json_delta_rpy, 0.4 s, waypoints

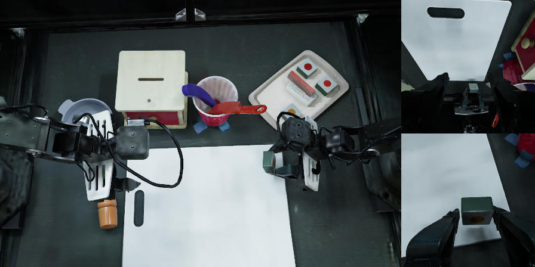R 17 -163 67, 6 74 -66, 98 -17 -10, 36. L -11 116 160, 1 -51 -86, 100 2 0, 57. Camera -215 -2 866, 35 -1 -94, -4 -100 0

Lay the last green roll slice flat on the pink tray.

{"right": {"position": {"x": 48.3, "y": -55.5, "z": 5.6}, "rotation": {"roll": -17.1, "pitch": 4.2, "yaw": -13.4}, "grip": 0.41}, "left": {"position": {"x": -0.1, "y": -0.2, "z": 0.1}, "rotation": {"roll": 0.1, "pitch": 0.0, "yaw": 0.1}, "grip": 0.94}}
